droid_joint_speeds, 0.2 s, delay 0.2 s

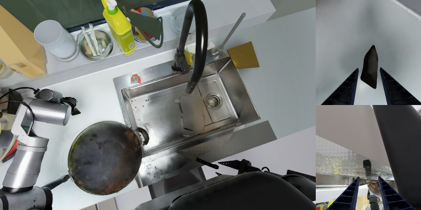R joints 83 -26 -16 -145 -95 54 -4, 19 -191 235, 35 51 -78, -75 65 9, 41. L joints -47 59 -36 -85 49 79 26, 489 378 213, 34 22 -91, 56 -83 0, 47. Camera 217 22 937, 21 -7 -97, -32 -95 0

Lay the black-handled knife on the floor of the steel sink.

[0.00, 0.00, 0.00, 0.00, 0.00, 0.00, 0.00, 0.59, -0.05, 0.06, 0.05, -0.21, 0.07, 0.19, -0.10, 0.54]
